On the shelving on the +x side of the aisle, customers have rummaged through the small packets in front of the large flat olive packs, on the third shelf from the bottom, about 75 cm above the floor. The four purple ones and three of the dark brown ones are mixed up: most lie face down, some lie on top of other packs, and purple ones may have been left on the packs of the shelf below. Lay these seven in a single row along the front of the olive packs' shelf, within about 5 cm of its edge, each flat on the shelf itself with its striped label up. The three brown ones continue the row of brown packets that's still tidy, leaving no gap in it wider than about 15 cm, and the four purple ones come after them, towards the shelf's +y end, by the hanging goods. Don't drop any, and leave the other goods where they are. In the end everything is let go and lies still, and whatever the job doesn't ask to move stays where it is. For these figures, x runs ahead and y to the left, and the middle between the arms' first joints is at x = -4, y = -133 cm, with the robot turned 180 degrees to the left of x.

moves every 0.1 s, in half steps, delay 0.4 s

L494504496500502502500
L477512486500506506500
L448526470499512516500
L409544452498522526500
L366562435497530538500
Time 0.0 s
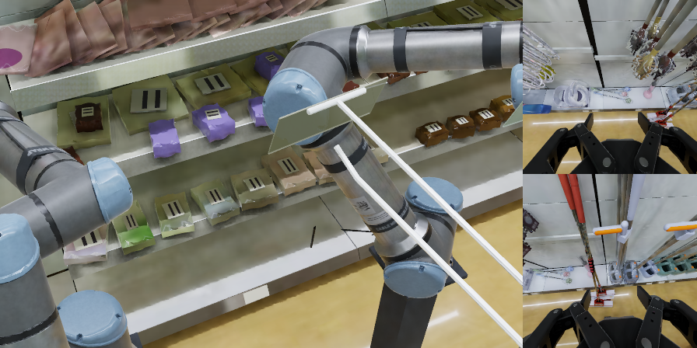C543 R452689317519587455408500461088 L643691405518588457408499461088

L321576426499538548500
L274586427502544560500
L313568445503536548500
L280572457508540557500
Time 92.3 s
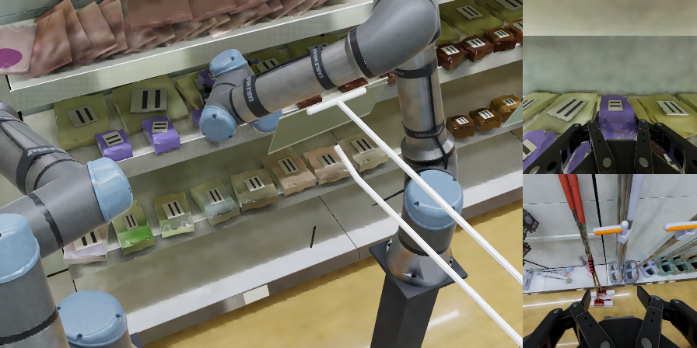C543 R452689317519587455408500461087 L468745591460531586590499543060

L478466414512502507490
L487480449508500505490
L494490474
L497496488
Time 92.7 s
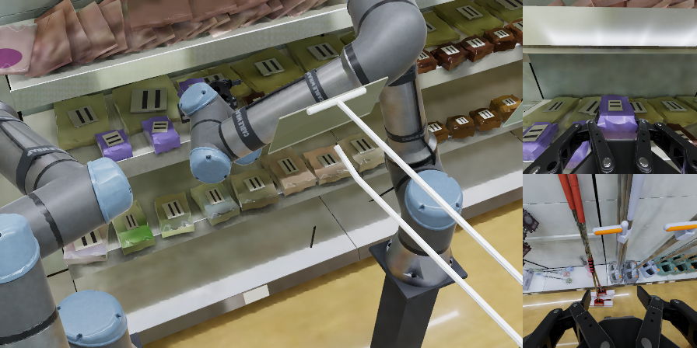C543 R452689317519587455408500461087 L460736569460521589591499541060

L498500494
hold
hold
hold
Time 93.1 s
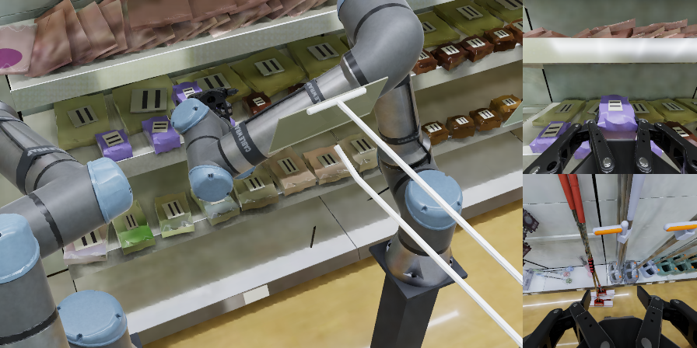C543 R452689317519587455408500461087 L458734563460517590591500541060

hold
L494500498
L478500495
L455498489
L423498481498500498490
L393498475
L368500467496500498490
L344504462494500498490
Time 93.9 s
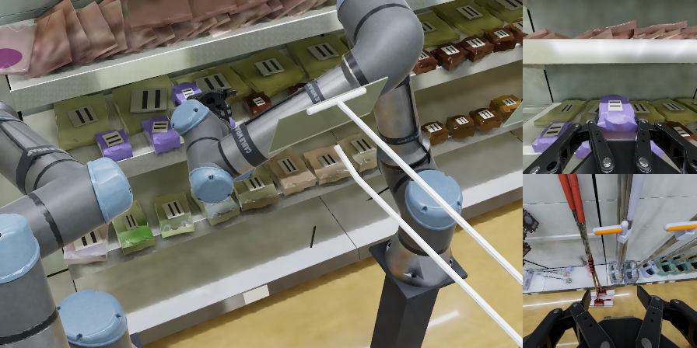C543 R452689317519587455408500461087 L456734562459517590591500541060

L329512455494500498490
L319520452492500497490
L313528449492500497490
L315536448492500497490
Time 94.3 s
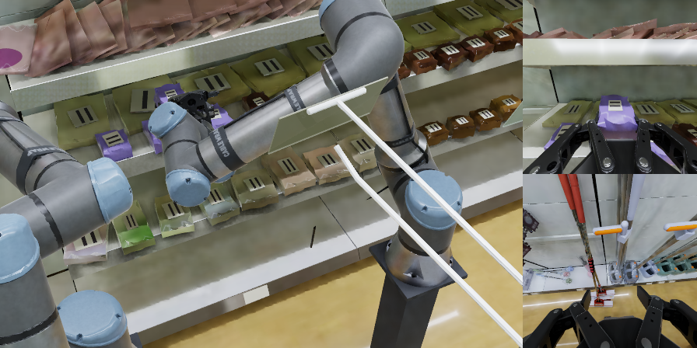C543 R452689317519587455408500461087 L444733559460518590591500541060

L321546448494500498490
L331554449494500498490
L345560450494500498490
L363566453494500496490
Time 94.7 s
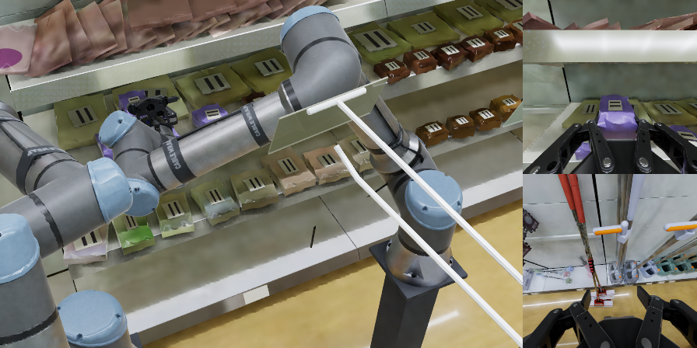C543 R452689317519587455408500461087 L419736552460522589591500541060

L381568458494500496490
L398568463494500496490
L418564468
L436558474
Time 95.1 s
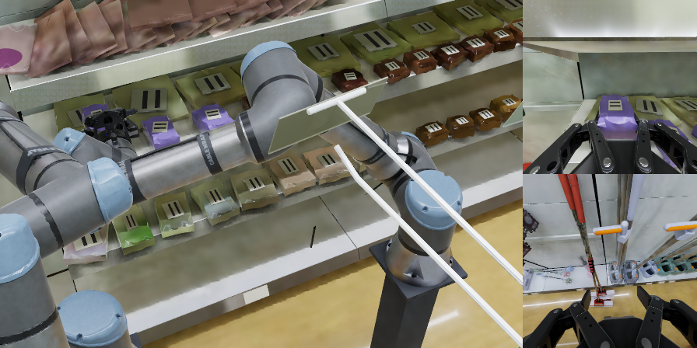C543 R452689317519587455408500461087 L400742546460524588591500541060

L451548479
L467538486
L479526491
L488518495
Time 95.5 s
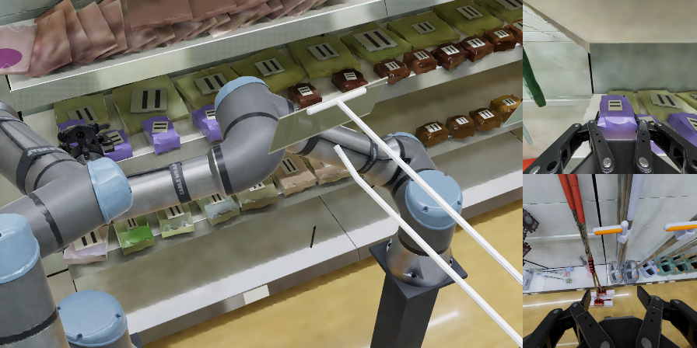C543 R452689317519587455408500461087 L389749542460526588591500541060

L494510498
L496508500
L498506500
L498506500
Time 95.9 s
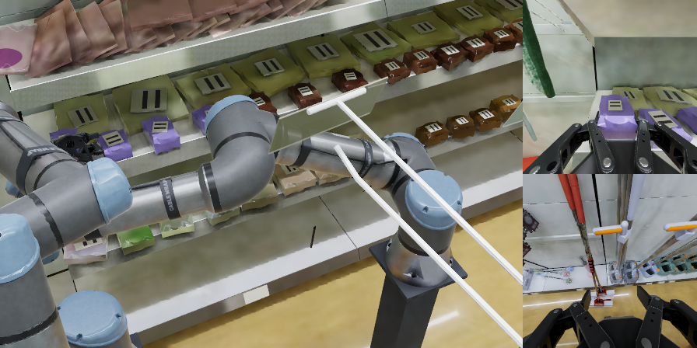C543 R452689317519587455408500461087 L386752541460527588591500541060

L500504500
L500504500
L500504500
L500504500
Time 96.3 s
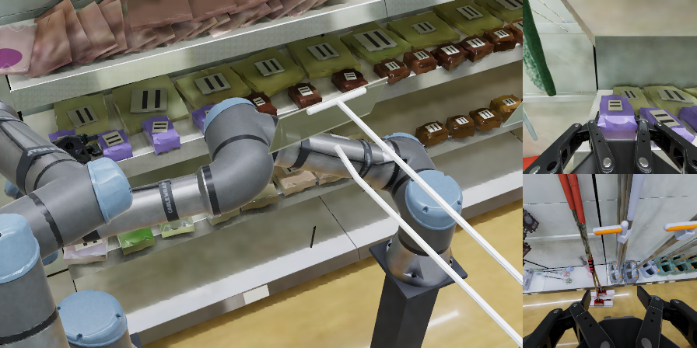C543 R452689317519587455408500461087 L386753541460527588591500541060

L500504500
L500504500
L500504500
L500504500
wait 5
L500512500
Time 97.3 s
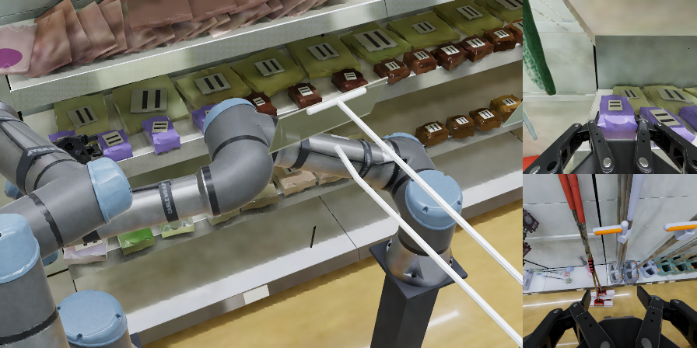C543 R452689317519587455408500461087 L386754541461527588591500541060

L500524500
L500536500
L500532500
L500534500
L500538500
L500530500498500500528
L500522500498500500528
L500514500498500500528
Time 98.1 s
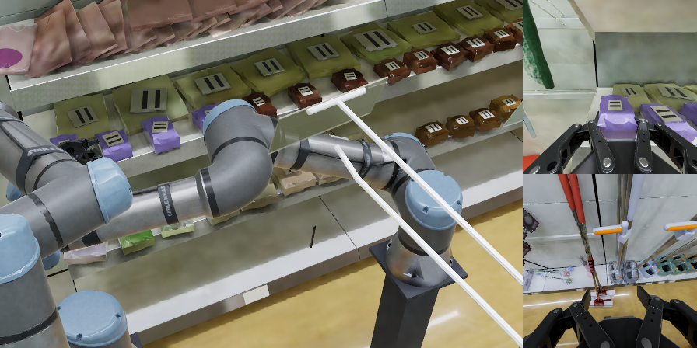C543 R452689317519587455408500461087 L386757541461527588591500541060

L500506500498500500528
L500504502500500500523
L500500502500500500507
hold
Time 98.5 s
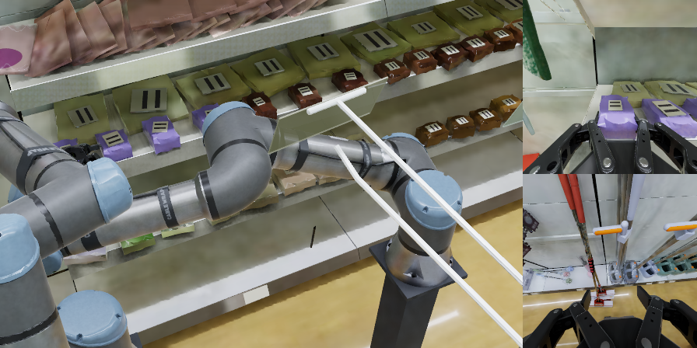C543 R452689317519587455408500461087 L386760541460527588591500541072

hold
hold
hold
hold
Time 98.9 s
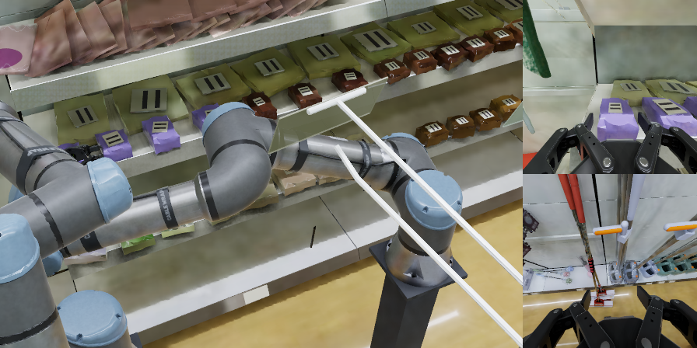C543 R452689317519587455408500461087 L386761541460528588591500541088

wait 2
L505474490502500500500
L509448481504500502500
L512424473506500502500
L514406465506500504500
L517418461
L517434459500500502500
L517450459
L517462459496500498500
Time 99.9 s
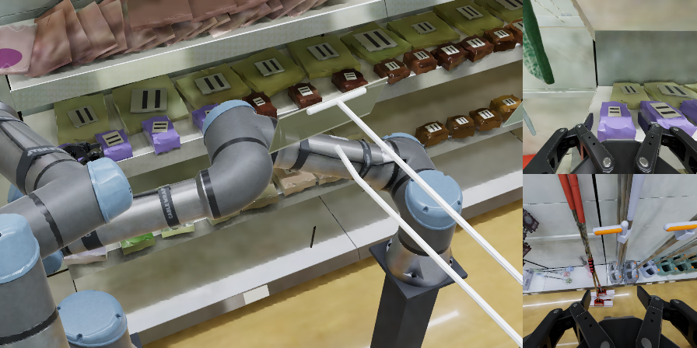C543 R452689317519587455408500461087 L387754538460526588591500541088

L517468459
L517470457494500498500
L517472457494500498500
L515474461494500498500
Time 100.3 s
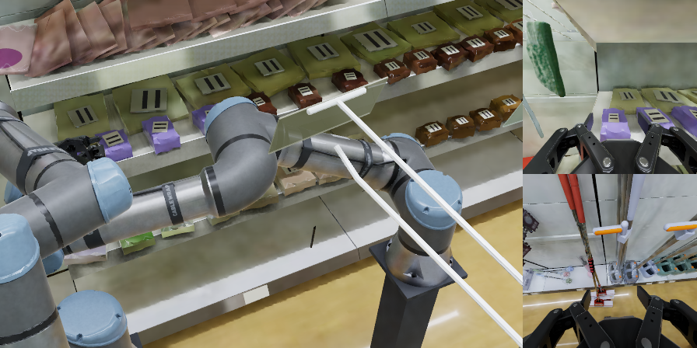C543 R452689317519587455408500461087 L389747534461526588591500541088

L514476463494500498500
L512476465494500500500
L512478467
L512480471494500500500
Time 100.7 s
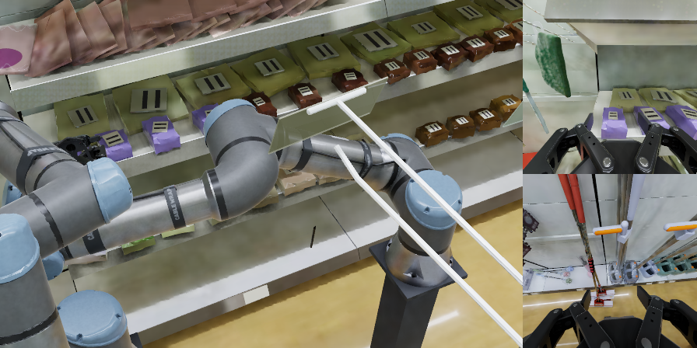C543 R452689317519587455408500461087 L391745530461528588591499541088

L510482473
L510484475
L510486477
L507486478496500498500
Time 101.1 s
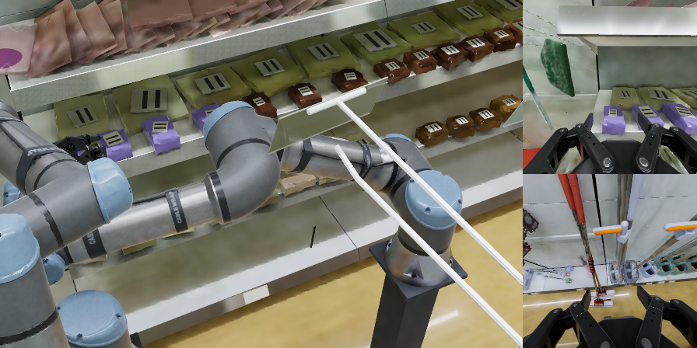C543 R452689317519587455408500461087 L393742526461530587591500541088

L507488480
L507490482
L505490484
L505490486
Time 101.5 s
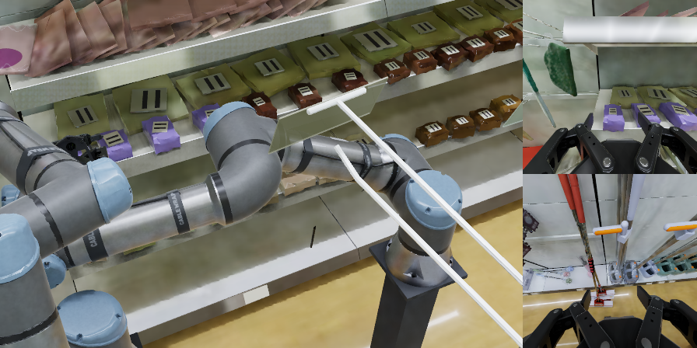C543 R452689317519587455408500461087 L394740523461531587591500541088

L505490486
L503492488
L503492488
L503492490498500500500
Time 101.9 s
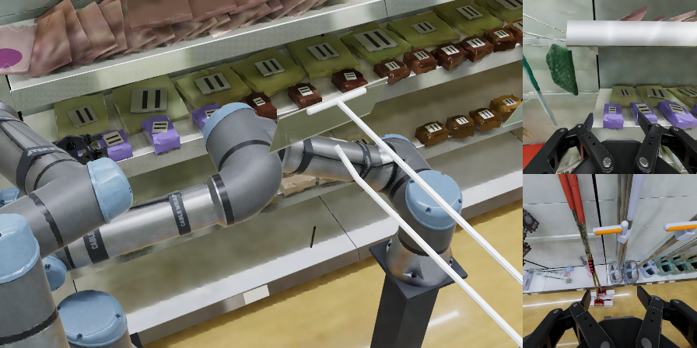C543 R452689317519587455408500461087 L395740522462532587591499541088

L503492490
L503492490
L503492490
L503492490
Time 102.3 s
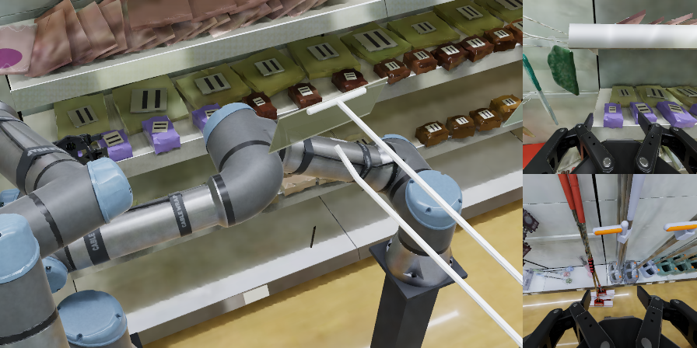C543 R452689317519587455408500461087 L395739520462532587591499541088

L503492490
L503494490498500500500
L503494490
L503494490
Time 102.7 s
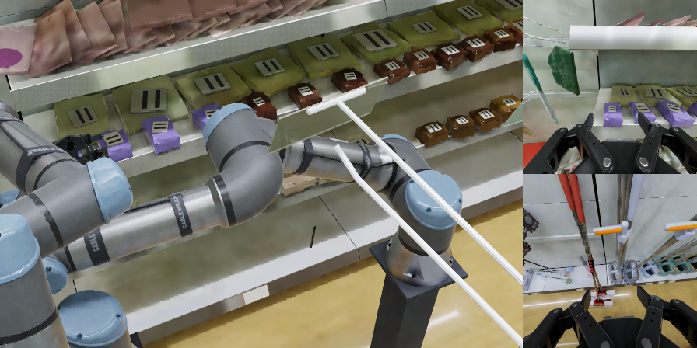C543 R452689317519587455408500461087 L395738520462533586591499540088

L503494492
L503494492
L500496494
L500496496
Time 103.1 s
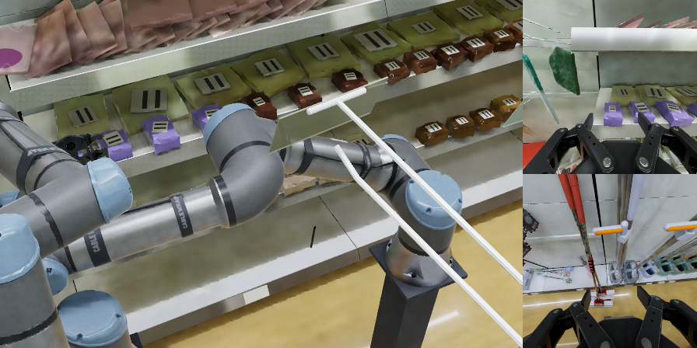C543 R452689317519587455408500461087 L396738519462533586591499540088

L500498496
hold
hold
hold
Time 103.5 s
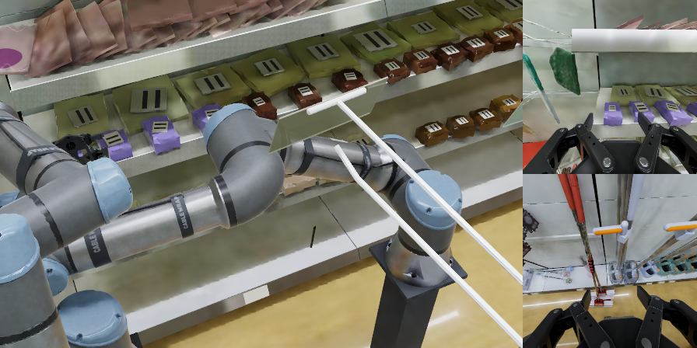C543 R452689317519587455408500461087 L396737518462534586591499540088

hold
hold
hold
hold
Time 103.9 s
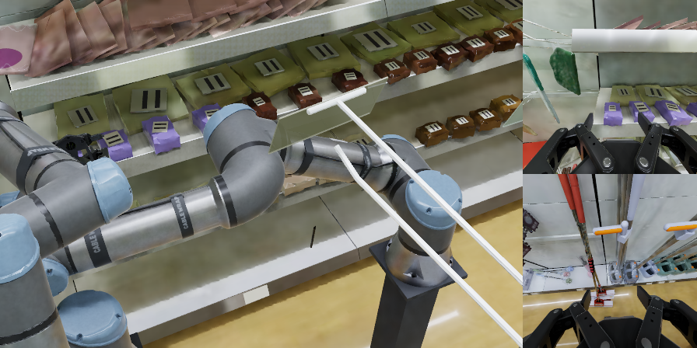C543 R452689317519587455408500461087 L396737518462534586591499540088

hold
hold
hold
hold
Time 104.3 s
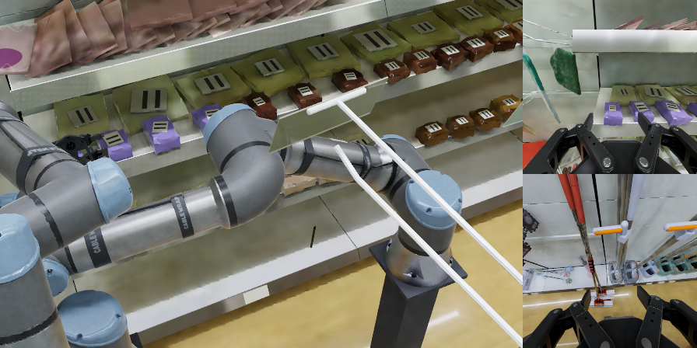C543 R452689317519587455408500461087 L396737518462534586591500540088

hold
hold
hold
hold
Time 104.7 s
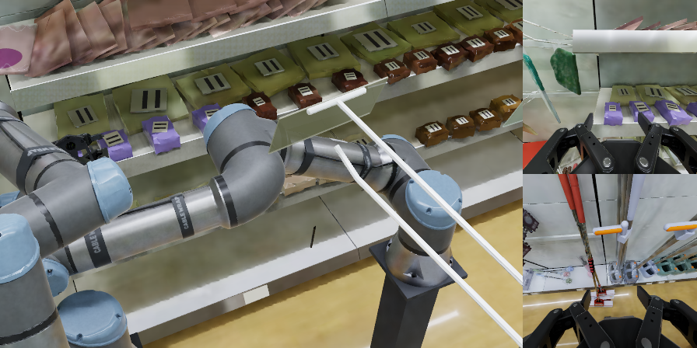C543 R452689317519587455408500461087 L396737518462534586591500541088

done
